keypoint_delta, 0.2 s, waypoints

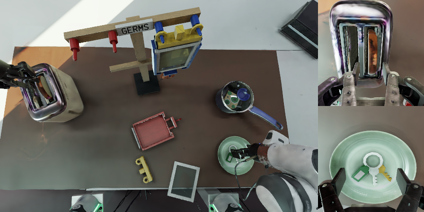R 416 680 -113, -3 100 -6, 97 4 24, 82. L -487 505 165, -1 100 0, 88 1 47, 46. Camera 763, 2 99 15, 100 -2 0

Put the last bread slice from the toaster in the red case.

R504504490501501494506498508 L499500499498500500506501504
